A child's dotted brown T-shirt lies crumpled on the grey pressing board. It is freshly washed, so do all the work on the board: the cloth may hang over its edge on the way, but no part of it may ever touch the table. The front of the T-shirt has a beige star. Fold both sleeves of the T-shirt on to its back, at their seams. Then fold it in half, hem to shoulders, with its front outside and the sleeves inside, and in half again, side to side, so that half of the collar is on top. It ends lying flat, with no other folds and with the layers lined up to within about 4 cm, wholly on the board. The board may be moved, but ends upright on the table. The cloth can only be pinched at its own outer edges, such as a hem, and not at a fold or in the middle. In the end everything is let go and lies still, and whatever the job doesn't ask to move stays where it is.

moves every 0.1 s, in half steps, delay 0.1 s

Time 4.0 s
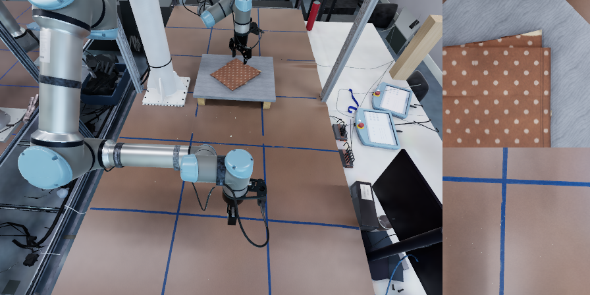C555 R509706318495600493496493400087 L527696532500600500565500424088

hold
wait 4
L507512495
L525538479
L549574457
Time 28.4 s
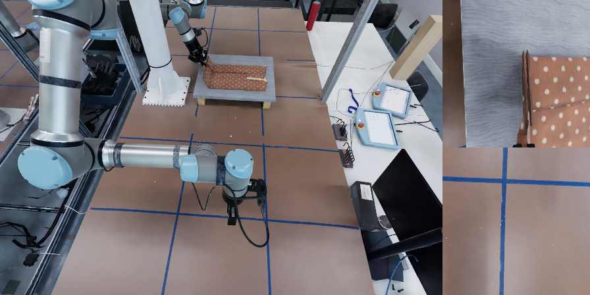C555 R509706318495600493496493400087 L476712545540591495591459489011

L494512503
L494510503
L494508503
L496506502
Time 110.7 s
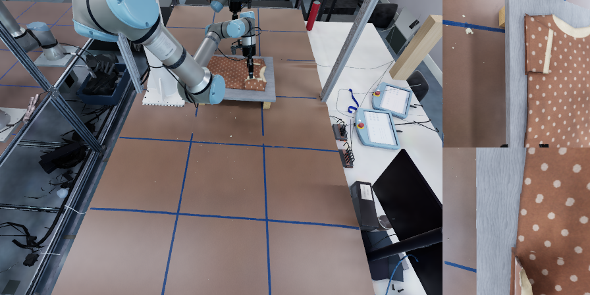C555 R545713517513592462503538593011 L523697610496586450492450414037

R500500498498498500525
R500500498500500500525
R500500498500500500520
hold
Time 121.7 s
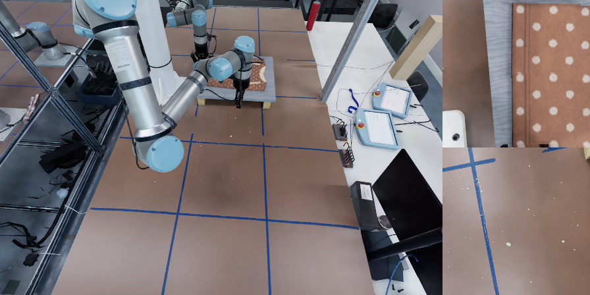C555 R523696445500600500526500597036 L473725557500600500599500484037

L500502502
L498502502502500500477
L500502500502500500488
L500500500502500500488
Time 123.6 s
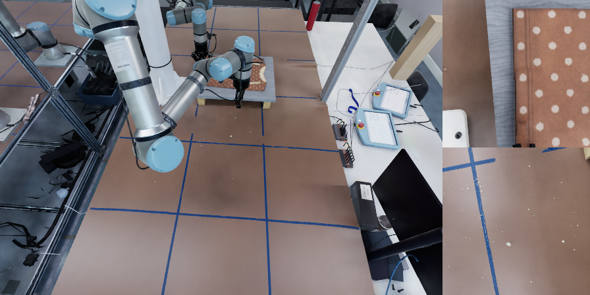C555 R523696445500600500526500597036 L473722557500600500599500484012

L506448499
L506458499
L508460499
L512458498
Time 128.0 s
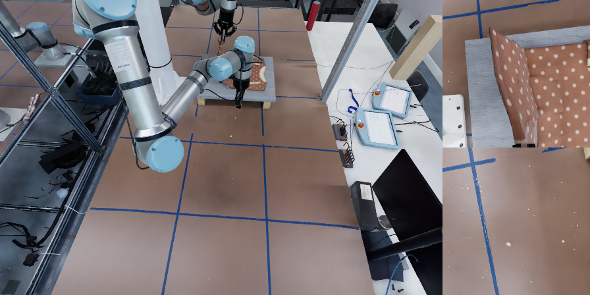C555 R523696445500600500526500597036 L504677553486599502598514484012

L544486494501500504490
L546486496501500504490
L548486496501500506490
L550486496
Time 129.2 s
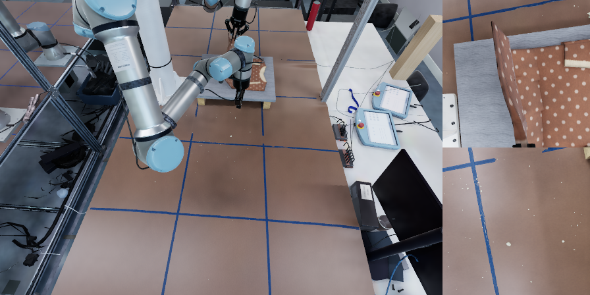C555 R523696445500600500526500597036 L519674551481598503597519484012

L552496493501500504490
L542496495
L542498495501500504490
L542500495
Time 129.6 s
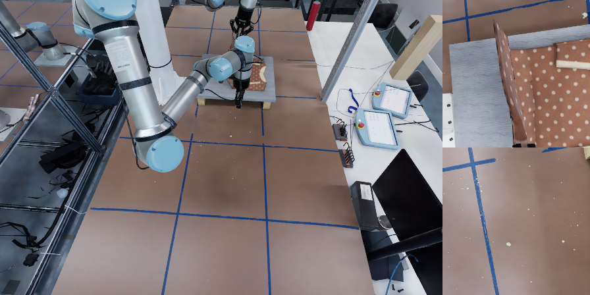C555 R523696445500600500526500597036 L525674550479598503596521484012

L544502494501500504490
L548504494
L550504494501500506490
L550504494
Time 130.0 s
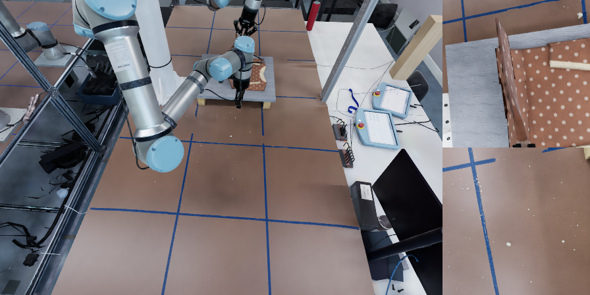C555 R523696445500600500526500597036 L530674549477597503596523484012

L552504493
L540502495
L540506495501500504490
L540508495
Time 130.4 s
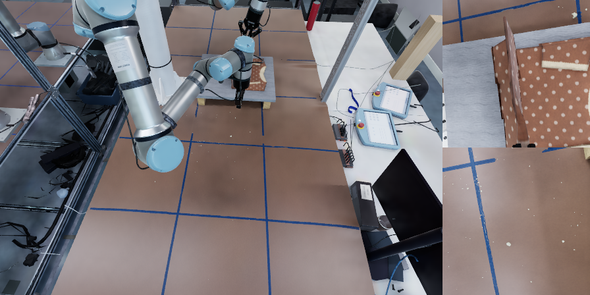C555 R523696445500600500526500597036 L535675548476597504596525484012

L544510494501500504490
L546512494501500504490
L548512494501500506490
L548514496
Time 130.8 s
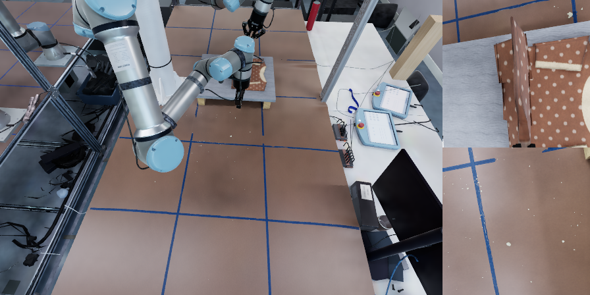C555 R523696445500600500526500597036 L539676548474596504595526484012

L548514496
L538510497
L538512495501500504490
L538514495
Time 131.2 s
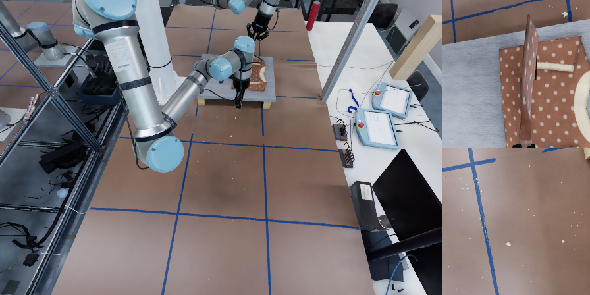C555 R523696445500600500526500597036 L545678547472596504595528484012

L540518495501500504490
L542520495501500504490
L544522494501500504490
L544522494501500504490
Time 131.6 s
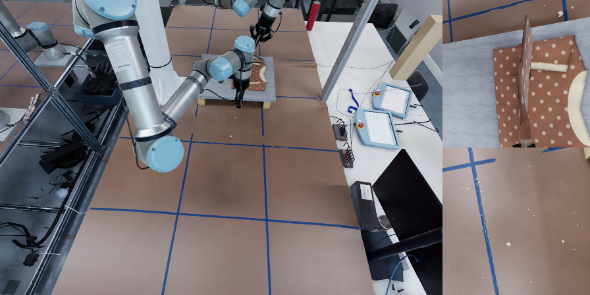C555 R523696445500600500526500597036 L549681546470595504594530484012

L544522494501500506490
L536516495
L532520496
L530524496
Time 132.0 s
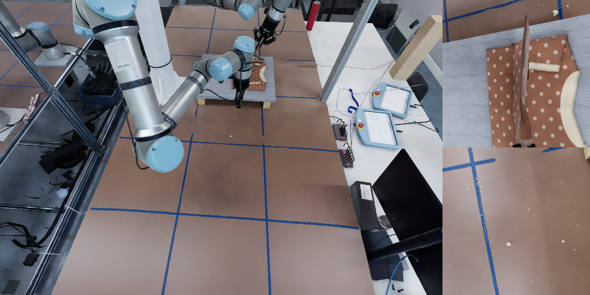C555 R523696445500600500526500597036 L553684546468595505593532484012

L532528496501500504490
L532532496
L532534498501500504490
L532534498501500504490
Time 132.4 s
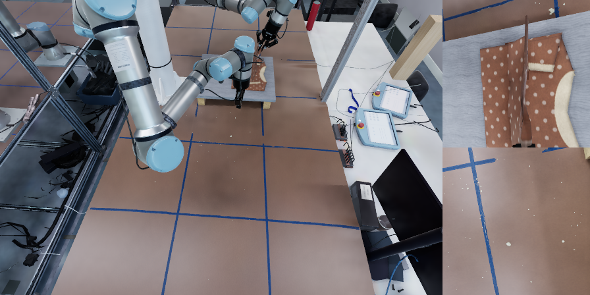C555 R523696445500600500526500597036 L557687545467594505593534484012

L532536498501498504490
L526526497
L524528497501500504490
L522530497
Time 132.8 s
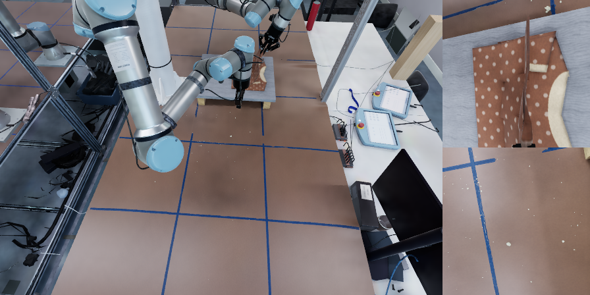C555 R523696445500600500526500597036 L561692545465593505592536485012

L522534497501500504490
L522538497
L520540497501500506490
L518542496
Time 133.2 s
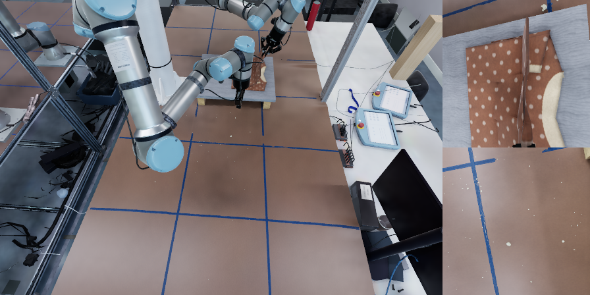C555 R523696445500600500526500597036 L563696545463593505592537485012

L516542496
L514534496
L514532496501500504490
L512530496
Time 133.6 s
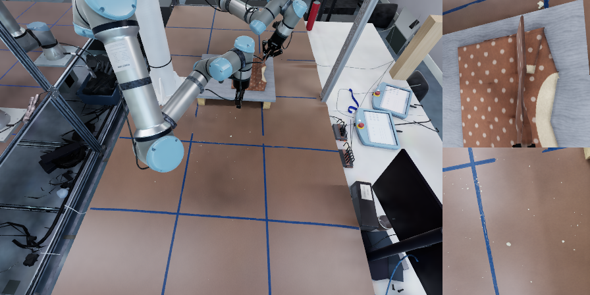C555 R523696445500600500526500597036 L565701545462592506591539485012

L511528494
L509526495
L509524495
L508522497
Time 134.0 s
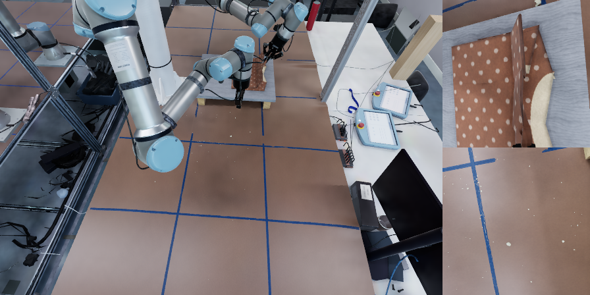C555 R523696445500600500526500597036 L567704544461592506591540486012

L508520497
L506518497
L506516497
L505516495
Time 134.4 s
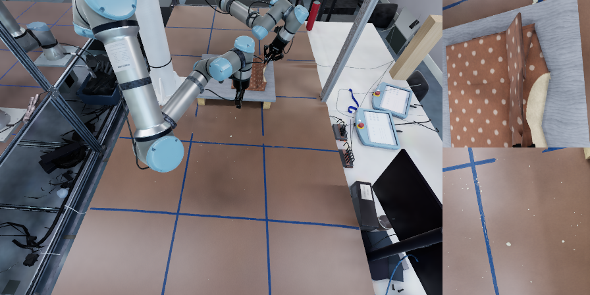C555 R523696445500600500526500597036 L568707544461592506591540485012

L505514495
L503512496
L504510498
L504510498
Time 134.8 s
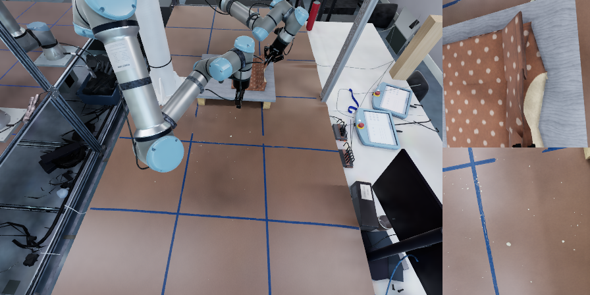C555 R523696445500600500526500597036 L569709544460592506591540485012

L504508498
L502508498
L502508498
L502506498
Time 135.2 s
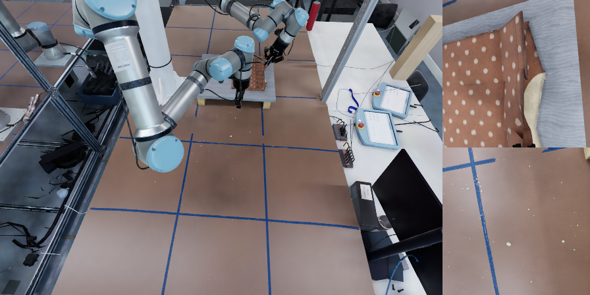C555 R523696445500600500526500597036 L569710544460592506591540486012

L502506498
L502506498
L502506498
L504508498
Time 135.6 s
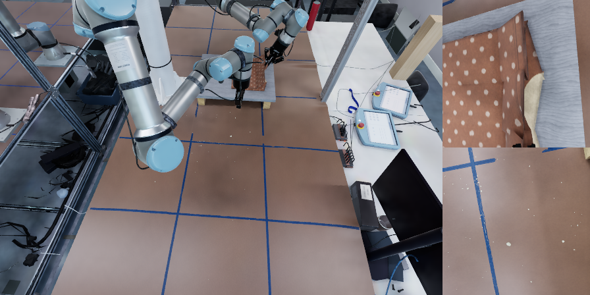C555 R523696445500600500526500597036 L569711544460592506591540486012

L503508496
L503506496
L501504496
hold
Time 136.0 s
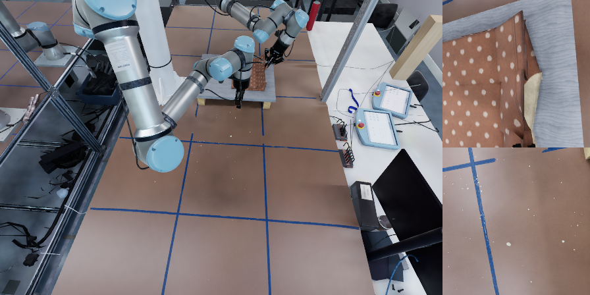C555 R523696445500600500526500597036 L570712544460592506591540486012

hold
hold
hold
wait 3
L500500502500500502525
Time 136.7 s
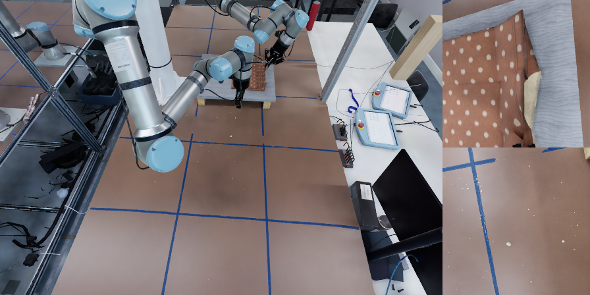C555 R523696445500600500526500597036 L570712543461592506591540485012

L500500502500500502525
L500500502500500502525
L500500500500500502525
L500500500500500500516
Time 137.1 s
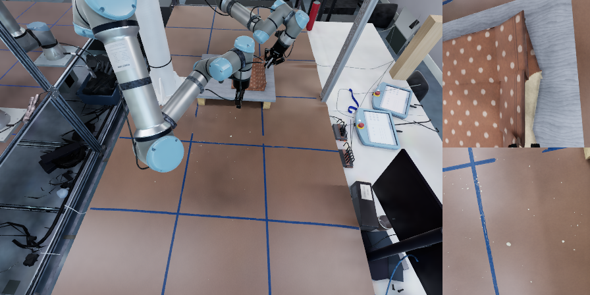C555 R523696445500600500526500597036 L570712544460591506590541485028

hold
hold
hold
hold
